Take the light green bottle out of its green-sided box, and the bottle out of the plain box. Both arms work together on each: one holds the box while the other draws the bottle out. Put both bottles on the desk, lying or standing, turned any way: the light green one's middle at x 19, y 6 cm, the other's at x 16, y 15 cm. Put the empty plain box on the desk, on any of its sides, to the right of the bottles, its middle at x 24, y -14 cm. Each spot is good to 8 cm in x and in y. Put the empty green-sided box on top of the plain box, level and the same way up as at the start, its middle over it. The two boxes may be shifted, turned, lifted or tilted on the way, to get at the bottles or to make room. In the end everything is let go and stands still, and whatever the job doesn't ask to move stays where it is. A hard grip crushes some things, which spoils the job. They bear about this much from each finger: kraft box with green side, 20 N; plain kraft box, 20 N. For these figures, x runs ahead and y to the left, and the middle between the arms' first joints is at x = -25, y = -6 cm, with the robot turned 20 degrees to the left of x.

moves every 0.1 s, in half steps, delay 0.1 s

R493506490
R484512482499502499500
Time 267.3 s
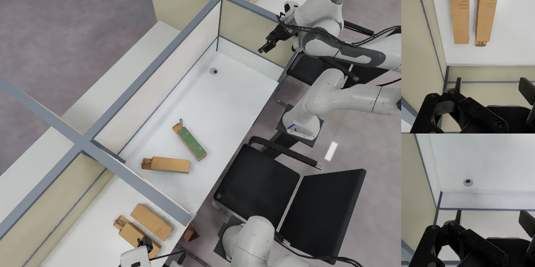C568 R572695441457588523448497414087e693650351 L440695222459588525445498416088e585642189

R467526462497504497500
R452536446497506497500
R452534449497506497500
R448538444497506497500
R445540442496508499500
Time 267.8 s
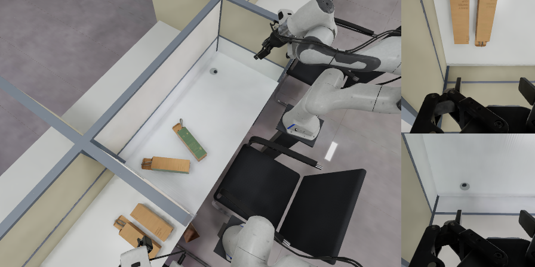C568 R567700435460589523447498416087e691649352 L440695222459588525445498416088e585642189

R441544435496508499500
R451536447496506499500
R451536447496506499500
R448538444496508499500
R442542436494508497500
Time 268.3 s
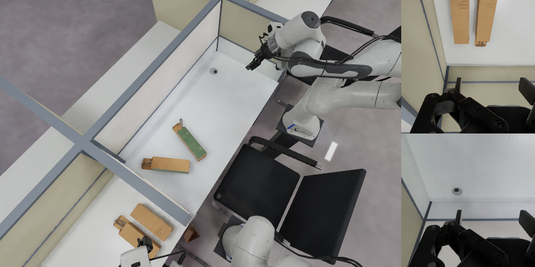C568 R558708425463590523443498418087e688645354 L440695222459588525445498416088e585642189

R452536446494506497500
R449538446494506497500
R447538443493508499500
R439540436494508497500
R448532444494508497500
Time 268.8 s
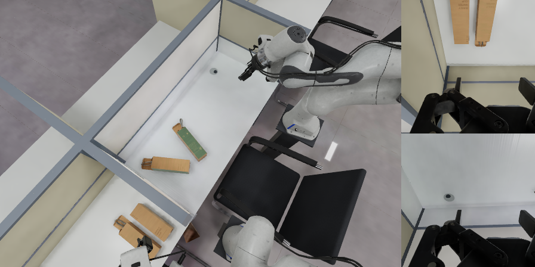C568 R550715415466591523440498420087e682640356 L440695222459588525445498416088e585642189

R445530444494508497500
R441532440494508497500
R434536433494508497500
R444530443494506497500
R442532445491506497500
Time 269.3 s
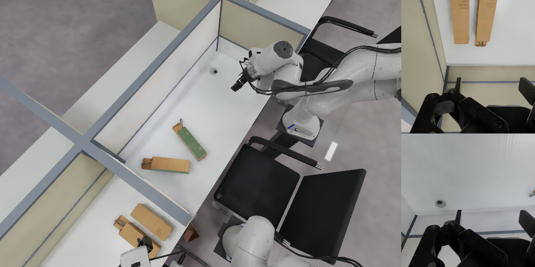C568 R542723405469592523437499422087e673635358 L440695222459588525445498416088e585642189

R441534443491508497500
R435538438493510496500
R444532449494508497500
R441534449493508496500
R438536449493508496500
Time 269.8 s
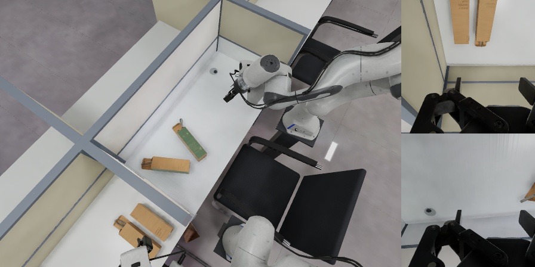C568 R534730394472594522434498425087e662630360 L440695222459588525445498416088e585642189

R434538442494510494500
R443532453496508496500
R440532450496508496500
R437534450496508496500
R432540443496508496500
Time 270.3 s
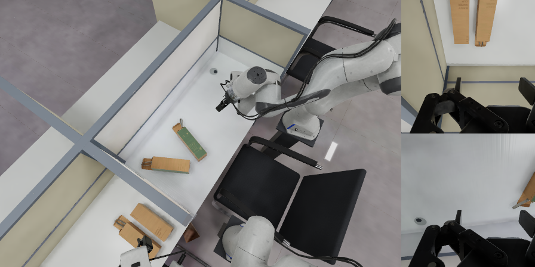C568 R526737384475595520431497427087e649627362 L440695222459588525445498416088e585642189

R443532453497506497500
R440534450496506496500
R437534447496508496500
R431540439494508497500
R441532449493508496500
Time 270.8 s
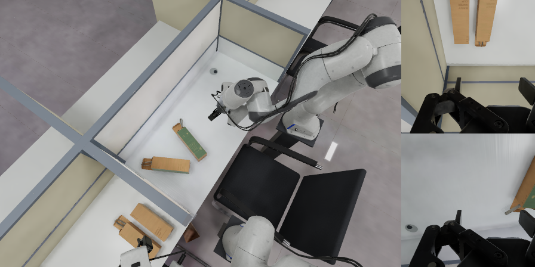C568 R517744375478595521429499430087e635626369 L440695222459588525445498416088e585642189

R441534446491508495500
R438534446491510495500
R434538439493510493500
R442532447491508495500
R441538443491510492500
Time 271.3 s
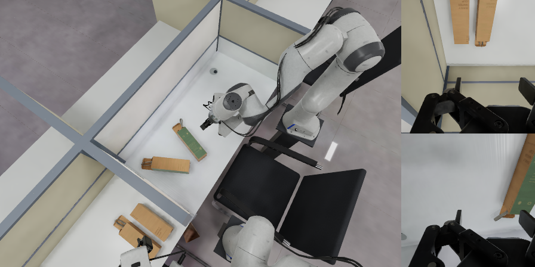C568 R508751365480596520426498432087e618628383 L440695222459588525445498416088e585642189

R441540443493510493500
R437544436494510492500
R447538449496508493500
R444540449498508493500
R440540447500508494500
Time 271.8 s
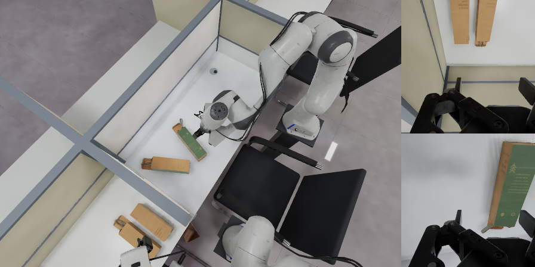C568 R500758354484598515424497435087e601636394 L440695222459588525445498416088e585642189

R437542445500510494500
R445536453500508494500
R450532460501508496500
R454528470501506496500
R457522475503506497500
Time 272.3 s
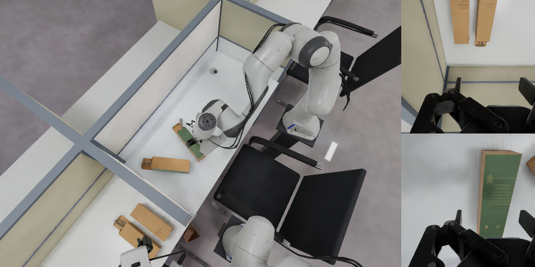C568 R492765344488598513421498438087e589644394 L440695222459588525445498416088e585642189

R461518480503506497500
R466516484504506499500
R471512486
R477508492
R480506495
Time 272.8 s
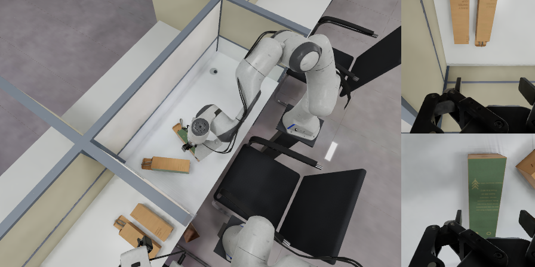C568 R488768340490599512420499440087e583650393 L440695222459588525445498416088e585642189

R479506496
R479506496504504499500
R479506493
R482504496
R486502500
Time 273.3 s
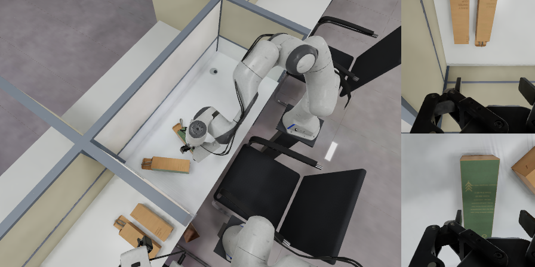C568 R486770338490599512420499440087e580652392 L440695222459588525445498416088e585642189

R489500503
R492500506
R493498504
R493498504
R493498502
